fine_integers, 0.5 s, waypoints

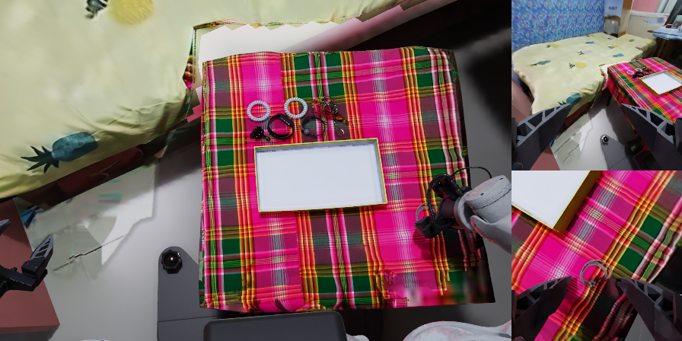R 270 -395 44, 18 11 -98, 52 -85 0, 77. L 256 403 261, 75 -33 -57, -38 -92 3, 79. Camera 86 14 1169, 27 -2 -96, -8 -100 0
26993,-39534,4385,-29565,-8341,-3185,7682,25625,40323,26106,25663,-4900,13338,7880

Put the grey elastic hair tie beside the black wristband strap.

27417,-39287,1535,-29566,-8339,-3165,7692,25626,40323,26106,25662,-4900,13338,7880
